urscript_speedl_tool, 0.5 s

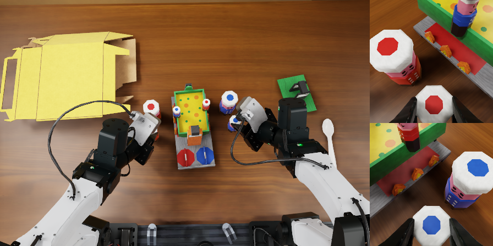R 146 826 273, -58 65 49, 64 -1 77, 31. L -98 829 244, 43 67 61, 80 3 -60, 31. Camera 917, 0 95 31, 100 0 0

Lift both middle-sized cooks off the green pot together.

speedl(in_tool([-0.001, 0.000, 0.001, 0.00, -0.01, 0.00]), a=5) # right
rq_move(201) # right
speedl(in_tool([0.000, 0.000, -0.001, 0.00, 0.00, 0.00]), a=5) # left
rq_move(202) # left
